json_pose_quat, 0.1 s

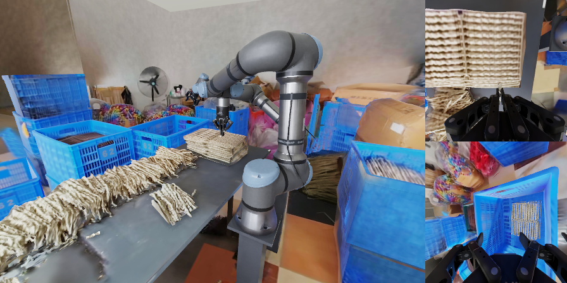R 951 -578 256, 58 -4 -82, -81 5 -58, 87. L 350 -94 186, -1 0 -100, -100 -1 1, 7. Camera -142 892 524, 47 -82 -33, -87 -50 1
{"right": {"position": [0.951, -0.578, 0.256], "rotation": [0.208, -0.653, 0.694, -0.221], "gripper": 0.087}, "left": {"position": [0.350, -0.094, 0.186], "rotation": [0.003, 0.711, -0.703, -0.005], "gripper": 0.007}}

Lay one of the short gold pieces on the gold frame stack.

{"right": {"rotation": [0.207, -0.653, 0.694, -0.221], "gripper": 0.088}, "left": {"position": [0.344, -0.143, 0.155], "rotation": [0.004, 0.691, -0.723, 0.000], "gripper": 0.000}}
